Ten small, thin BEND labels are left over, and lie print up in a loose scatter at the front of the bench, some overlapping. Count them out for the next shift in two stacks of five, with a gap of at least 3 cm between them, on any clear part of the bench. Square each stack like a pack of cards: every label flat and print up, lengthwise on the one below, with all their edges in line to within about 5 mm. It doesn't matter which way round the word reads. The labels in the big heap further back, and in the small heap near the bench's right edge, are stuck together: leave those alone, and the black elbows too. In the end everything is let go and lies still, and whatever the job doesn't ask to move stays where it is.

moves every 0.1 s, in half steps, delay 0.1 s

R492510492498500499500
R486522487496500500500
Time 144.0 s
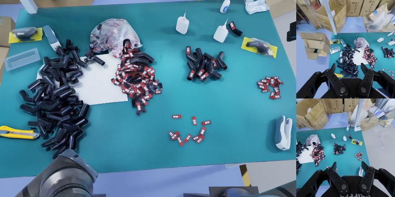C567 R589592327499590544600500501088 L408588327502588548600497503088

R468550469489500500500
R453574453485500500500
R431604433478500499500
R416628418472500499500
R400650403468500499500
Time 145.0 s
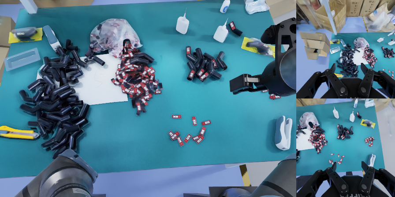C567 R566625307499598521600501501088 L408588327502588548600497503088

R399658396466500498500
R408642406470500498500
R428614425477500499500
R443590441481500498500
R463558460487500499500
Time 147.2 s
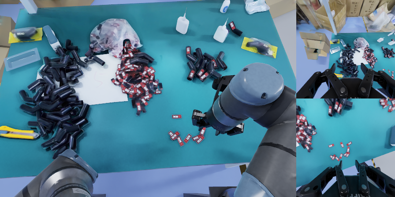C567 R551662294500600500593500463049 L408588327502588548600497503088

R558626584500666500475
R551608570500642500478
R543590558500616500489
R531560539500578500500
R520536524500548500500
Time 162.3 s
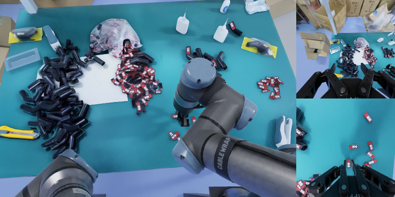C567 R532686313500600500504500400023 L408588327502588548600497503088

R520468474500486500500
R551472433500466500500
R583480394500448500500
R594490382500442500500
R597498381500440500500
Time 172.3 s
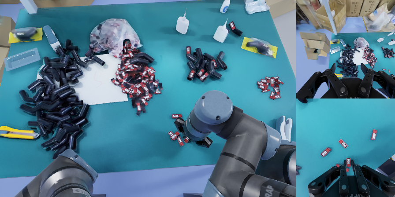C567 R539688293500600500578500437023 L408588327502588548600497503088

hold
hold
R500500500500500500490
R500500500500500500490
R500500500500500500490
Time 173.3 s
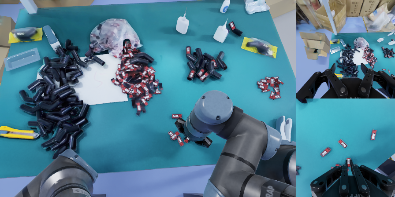C567 R540687292501600500578499437013 L408588327502588548600497503088

R481448544500552500500
R470456570500582500500
R459468596502612501500
R452482612500634500500
R454490607502626501500
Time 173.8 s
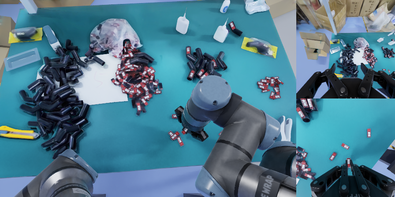C567 R536681299501600500556499417013 L408588327502588548600497503088

R459496596502612501500
R473498569502578501500
R483500545500550500500
R491500527500526500500
R494498513500514500500
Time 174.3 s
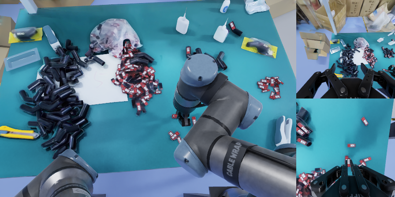C567 R531680312500600500508500400013 L408588327502588548600497503088

R497498507500506500500
R498498504
hold
hold
hold
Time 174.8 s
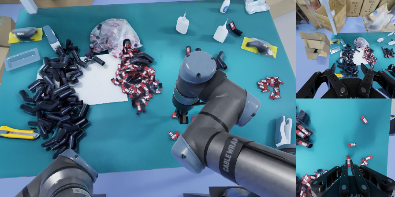C567 R531680313500600500503500400013 L408588327502588548600497503088

hold
R501510498
R501520498
R500528500
R501534498500502500500
R501530498
R501526498
R501518498500500500510
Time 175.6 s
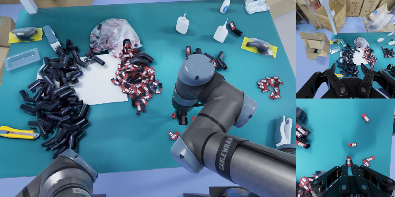C567 R531683313500600500503500400013 L408588327502588548600497503088

R501512498500500500510
R501508498500500500510
R501506498500500500510
R501504498500500500506
hold
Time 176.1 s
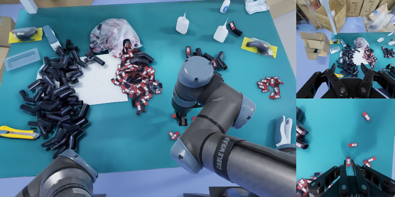C567 R531685313500600500503500400023 L408588327502588548600497503088

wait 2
R500494500
R500488500
R508478497500494500500
R518470493500490500500
R556470481499470502500
R592476468499454502500
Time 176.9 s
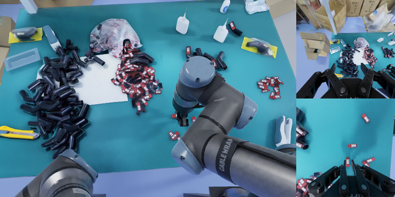C567 R532684312501600500505500400023 L408588327502588548600497503088

R637488450500434500500
R670496438500418500500
R684502431500410500500
R692508428500406500500
R666508438500420500500
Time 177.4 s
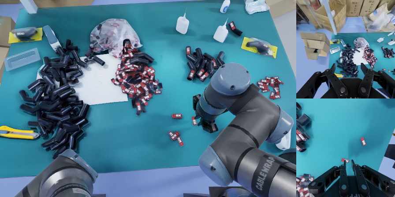C567 R552682305500600500538500407023 L408588327502588548600497503088

R638508446500432500500
R592506463500454500500
R558504477500472500500
R532502487500484500500
R516500494500492500500
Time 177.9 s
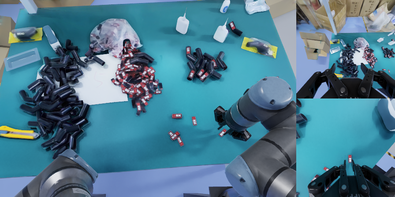C567 R570683298500600500565500424023 L408588327502588548600497503088

R508498497
R504498500
hold
hold
hold
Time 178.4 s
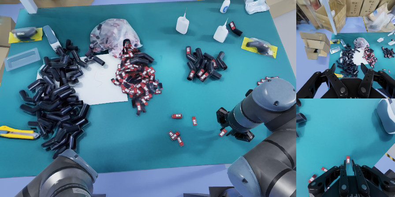C567 R572683298500600500567500426023 L408588327502588548600497503088

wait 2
R497508501
R497518501
R497526501
R501532498
R501530498
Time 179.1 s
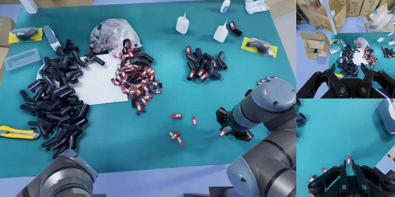C567 R572684298500600500567500426023 L408588327502588548600497503088

R501526498
R501520498
R501516498
R501512498
R501508498
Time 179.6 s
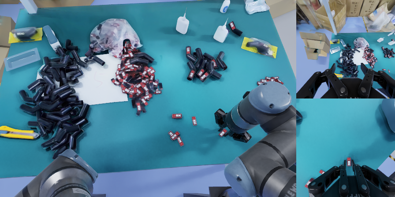C567 R572687298500600500567500426023 L408588327502588548600497503088

R501506498
R502504496
R502504496
hold
hold
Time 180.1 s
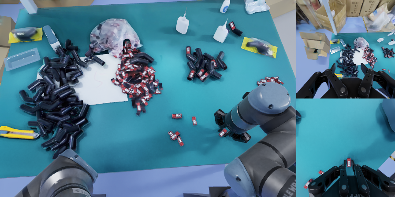C567 R572688298500600500567500426023 L408588327502588548600497503088

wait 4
R499498502500502500500
R499498502500504500500
R499498502500502500490
R499498502500500500490
R499498502500500500490
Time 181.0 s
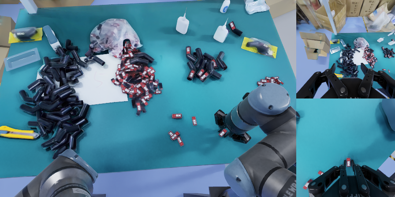C567 R572688298500600500566500425023 L408588327502588548600497503088

hold
R500490500500498500494
R500482500
R490470502502488501500
R482460507502480501500
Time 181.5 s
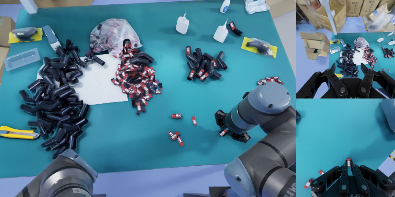C567 R572687298500600499567499426013 L408588327502588548600497503088

R447462523502442501500
R414468537500410500500
R384478552500376500500
R363488561500354500500
R369494557500364500500
